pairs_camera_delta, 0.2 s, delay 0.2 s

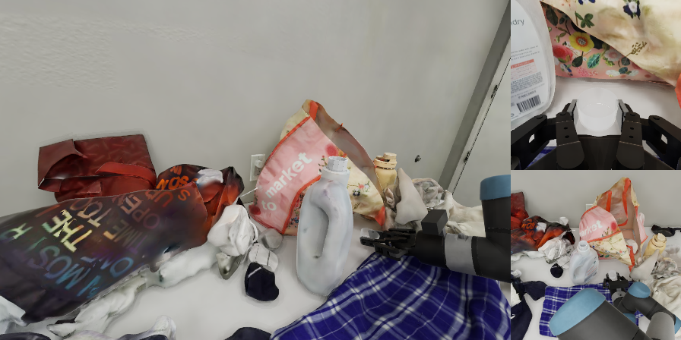R 326 191 535, -57 11 81, 79 -18 58, 43. Camera 404, 5 -94 -32

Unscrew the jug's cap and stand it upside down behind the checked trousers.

position x=+1 y=+4 z=+2 rotation rx=-1.5 ry=+0.2 rz=+0.6 grip=-40
